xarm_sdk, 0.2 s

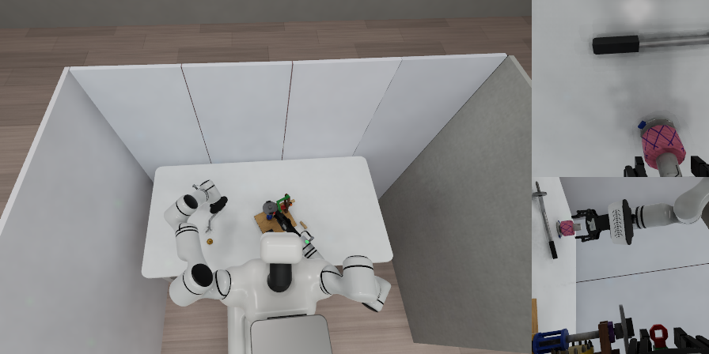R 321 -40 190, 80 59 4, 2 -10 99, 31. L 485 360 63, 34 37 -86, -73 69 0, 56. Camera -120 43 1356, 48 -3 -88, -4 -100 1
right.set_servo_cartesian([320.9, -39.6, 190.2, 87.5, -5.6, 126.6])
right.set_gripper_position(431)
left.set_servo_cartesian([485.5, 359.6, 62.6, 179.7, 30.3, -133.4])
left.set_gripper_position(774)

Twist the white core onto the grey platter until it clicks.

right.set_servo_cartesian([321.0, -39.7, 190.3, 87.5, -5.6, 126.6])
right.set_gripper_position(441)
left.set_servo_cartesian([485.3, 359.4, 62.4, 180.1, 29.9, -132.8])
left.set_gripper_position(219)
